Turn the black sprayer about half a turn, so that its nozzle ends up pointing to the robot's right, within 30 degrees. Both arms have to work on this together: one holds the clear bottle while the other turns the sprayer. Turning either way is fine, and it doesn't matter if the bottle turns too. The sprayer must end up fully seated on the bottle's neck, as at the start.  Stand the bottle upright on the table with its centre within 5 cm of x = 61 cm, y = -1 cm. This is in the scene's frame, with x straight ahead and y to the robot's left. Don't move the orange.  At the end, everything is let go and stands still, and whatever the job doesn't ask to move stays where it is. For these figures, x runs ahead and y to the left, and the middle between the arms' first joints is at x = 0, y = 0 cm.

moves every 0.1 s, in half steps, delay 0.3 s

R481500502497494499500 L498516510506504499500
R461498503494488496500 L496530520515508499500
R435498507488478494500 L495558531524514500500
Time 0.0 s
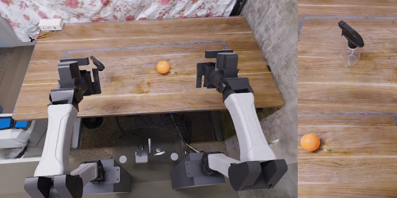C562 R559669361497568574600499505073 L432669353495567574600499508073

R418510505480472494500 L493582537529520500500
R445528495476482491500 L497562535524520500500
R449538486471480490500 L499552545530522499500
R445538482467478487500 L500542555542526500500
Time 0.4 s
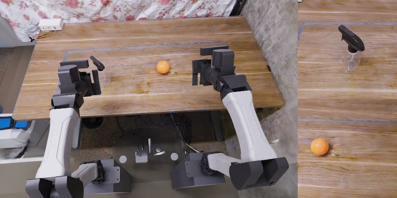C562 R552664364491565575599499513073 L431674355496560580600498506073

R457532485473482489500 L500540542531522501500
R457532485473480489500 L502550537527522501500
R466536479472480487500 L504544542529522502500
R461534483472478487500 L502554537529520500500
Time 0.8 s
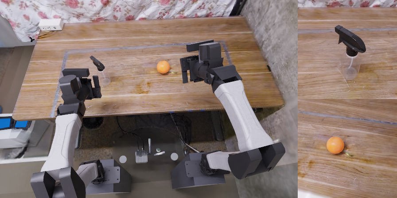C562 R541664366483569570597498525073 L429683360503549587600497499073

R470536479474482488500 L501552521518516500500
R478536477475484490500 L504538518516516501500
R483534477477486489500 L504526518517514503500
R479532479478486491500 L502536514513514500500
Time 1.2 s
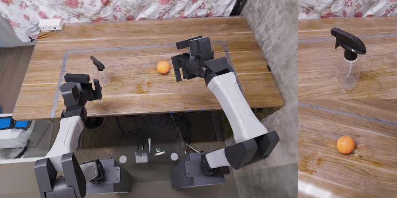C562 R534664367480573565594497533073 L429690366509537592600497491073

R479532479479486492500 L503546507509512500500
R483534479479486492500 L504546503504510500500
R483534479479486492500 L505542502504510500500
R482532480479486492500 L504542500504510500500
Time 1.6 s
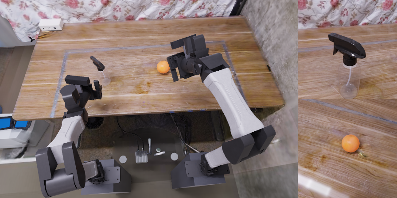C562 R531664367478575562593496537073 L428691370513528595599499486073

R481532478479486492500 L504546498504510498500
R486532480479488492500 L504546494499508498500
R492534479481490493500 L506538490497506499500
R496534478481492493500 L506532488496506500500
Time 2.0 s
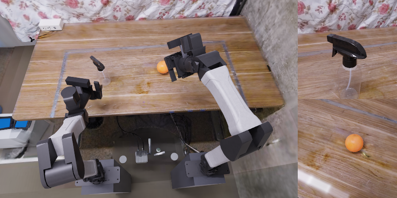C562 R528664367477577560591495541073 L428693372516522596599500484073

R496534478482494495500 L507534486493504499500
R496534478482494495500 L506540484490504498500
R497534479482494495500 L506540484490504498500
R497534479482494495500 L506540484490504498500
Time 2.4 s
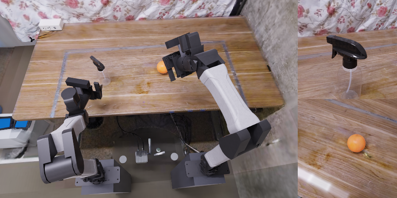C562 R527664367477578558590495543073 L428693373517519597598501482073

R496532478482494495500 L506540484490504498500
R497532479482494495500 L505542482490504498500
R497532479482494495500 L505542482490504498500
R497532479482494495500 L504538485490502498500
R497532479482494495500 L504532489493502499500
R497532479484494494500 L502530490493502499500
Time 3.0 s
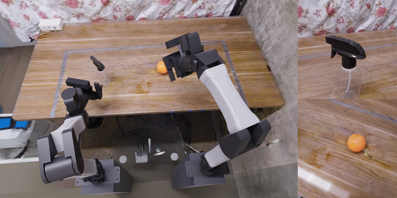C562 R527664367477578558590495543073 L428694373518519596598501481073

R498528481487494495500 L504530489493502499500
R498518486489496496500 L504530489491502500500
R499514489492496497500 L504530489491502500500
R498514492493498499500 L504530489491502500500
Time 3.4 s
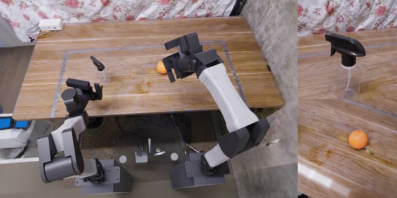C562 R527666366477580555590496544073 L428694372518519596598500481073

R499512494 L504530489491502500500
R499510494 L504530489491502500500
R500510496 L504530489492502497500
R500510496 L504530489492502497500
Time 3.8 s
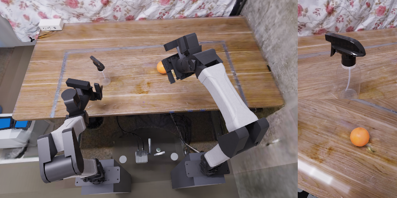C562 R527667365477581553589497545073 L428694372518519596598501481073

R500510496 L504530489492502497500
R500510496 L502524490493502499500
R500510496 L502522490493500499500
R500510496 L502522490495500498500
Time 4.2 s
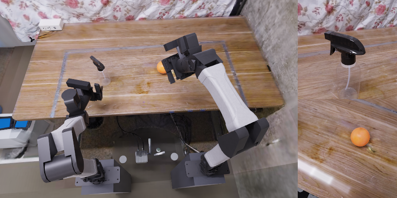C562 R527667365476581553589497545073 L428695372519520596598501481073

R500508496 L502522490493500499500
R501506497 L502522490495500498500
R501504497 L501520493
R501504497 L501518493
